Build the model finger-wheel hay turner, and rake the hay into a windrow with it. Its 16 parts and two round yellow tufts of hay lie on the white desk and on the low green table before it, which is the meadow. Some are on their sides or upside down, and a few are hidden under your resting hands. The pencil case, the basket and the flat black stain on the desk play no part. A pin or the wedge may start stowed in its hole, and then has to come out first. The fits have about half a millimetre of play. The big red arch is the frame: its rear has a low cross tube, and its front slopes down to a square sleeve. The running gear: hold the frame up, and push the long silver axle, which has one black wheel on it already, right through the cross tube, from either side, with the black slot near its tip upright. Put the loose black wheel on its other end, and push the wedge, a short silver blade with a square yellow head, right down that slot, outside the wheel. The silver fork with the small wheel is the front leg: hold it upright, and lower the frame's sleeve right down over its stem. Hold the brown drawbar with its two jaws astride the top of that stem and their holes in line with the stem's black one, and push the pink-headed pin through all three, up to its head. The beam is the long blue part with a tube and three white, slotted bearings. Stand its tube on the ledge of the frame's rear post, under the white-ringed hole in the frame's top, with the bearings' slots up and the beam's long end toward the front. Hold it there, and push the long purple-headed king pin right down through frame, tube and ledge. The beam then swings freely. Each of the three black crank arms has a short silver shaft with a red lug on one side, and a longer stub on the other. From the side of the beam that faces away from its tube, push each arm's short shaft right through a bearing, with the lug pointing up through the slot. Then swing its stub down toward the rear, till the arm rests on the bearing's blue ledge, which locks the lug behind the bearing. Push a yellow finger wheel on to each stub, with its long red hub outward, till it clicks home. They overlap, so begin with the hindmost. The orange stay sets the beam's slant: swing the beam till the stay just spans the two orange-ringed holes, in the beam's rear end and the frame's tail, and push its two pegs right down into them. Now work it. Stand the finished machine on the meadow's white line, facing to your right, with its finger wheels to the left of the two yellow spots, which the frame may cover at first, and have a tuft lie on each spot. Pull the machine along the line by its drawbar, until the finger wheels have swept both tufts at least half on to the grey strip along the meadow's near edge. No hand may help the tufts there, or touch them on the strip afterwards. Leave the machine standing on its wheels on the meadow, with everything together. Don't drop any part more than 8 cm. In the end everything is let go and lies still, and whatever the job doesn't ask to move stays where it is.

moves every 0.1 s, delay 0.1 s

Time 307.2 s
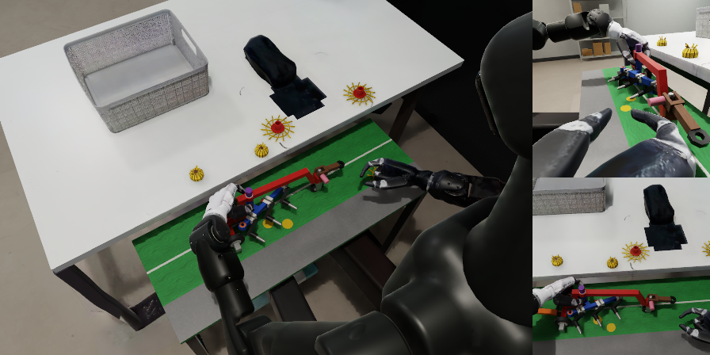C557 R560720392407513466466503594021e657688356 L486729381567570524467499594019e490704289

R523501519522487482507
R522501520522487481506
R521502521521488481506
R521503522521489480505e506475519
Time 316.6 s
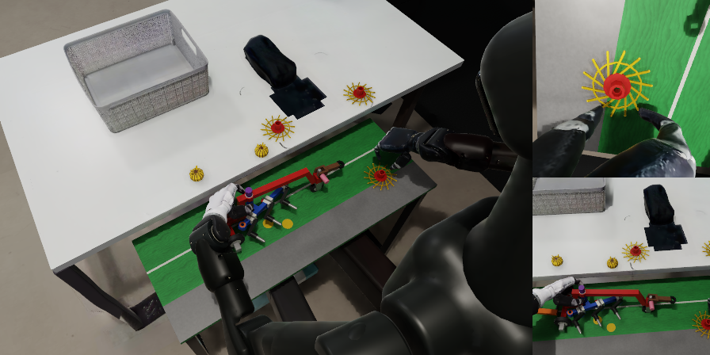C557 R583741416499600499431500573037e650679373 L486729381567570524467499594019e490704289

R498509498e494517486
R498507498e494519484
R497512490
R498511488
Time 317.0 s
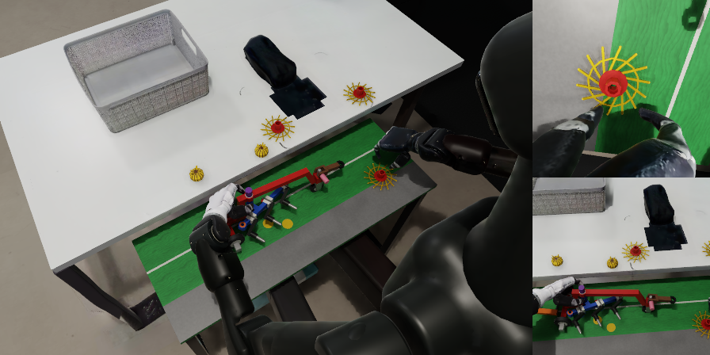C557 R582741418498600501432498573037e649682370 L486729381567570524467499594019e490704289

R499504496
R500502498
R499502499
R499501499
hold
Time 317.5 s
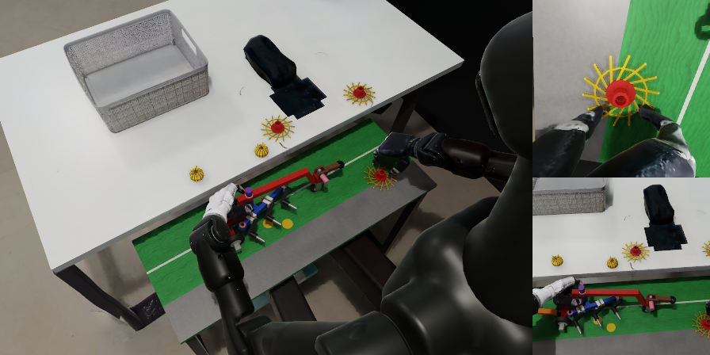C557 R582743416499600499431500573037e649684369 L486729381567570524467499594019e490704289

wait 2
R500505500500497500500
R501510500499494500500
R502511501499493500500
R502509502499495500500e497505496
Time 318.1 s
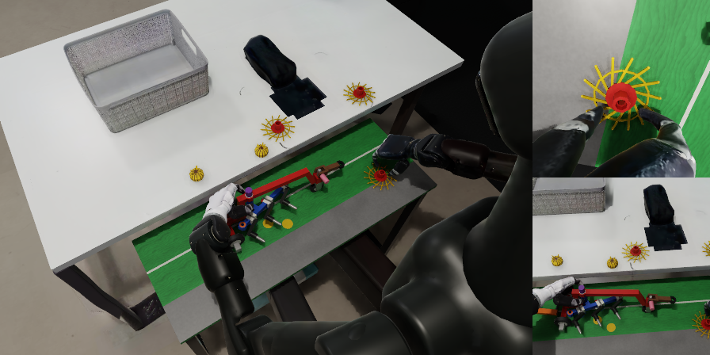C557 R582745416499600499427500568037e649684369 L486729381567570524467499594019e490704289

R502506503500497500500e497506495
R501509498
R500511495
R500509498
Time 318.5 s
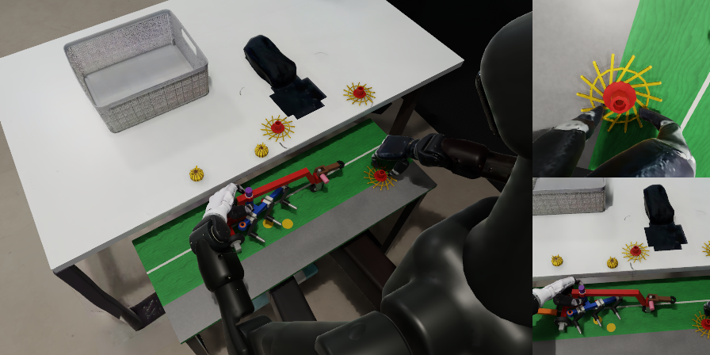C557 R582748417498600499424500565037e648685368 L486729381567570524467499594019e490704289

R499506499
R500503499499500500466
R500501499499499500466
R500501500500500500489
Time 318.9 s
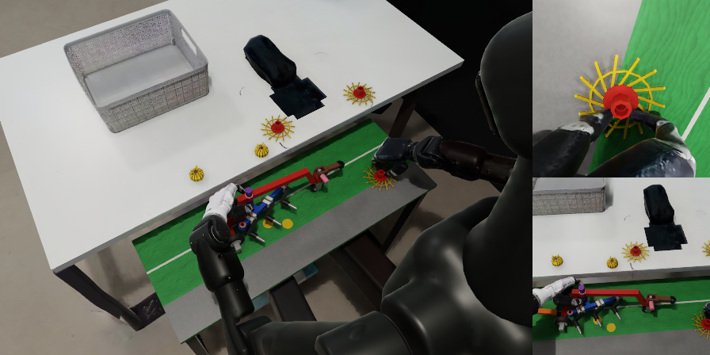C557 R582749417499600498424500565015e647686367 L486729381567570524467499594019e490704289

R501501500500500500489
R501501499500500500489
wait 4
R500493500
R500485500
R500480501
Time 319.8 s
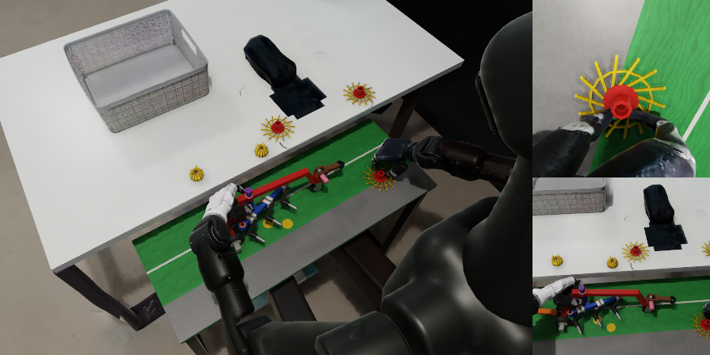C557 R582748415499600497423501564015e647685368 L486729381567570524467499594019e490704289

R502478504
R502485504
R501493504
R501497503
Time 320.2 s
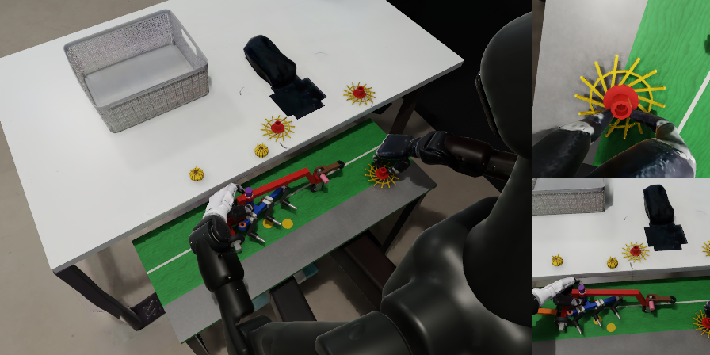C557 R582744415499600497423501564015e649684368 L486729381567570524467499594019e490704289

R500497503
R500498503
R500498503
R500498503
R500498502
hold
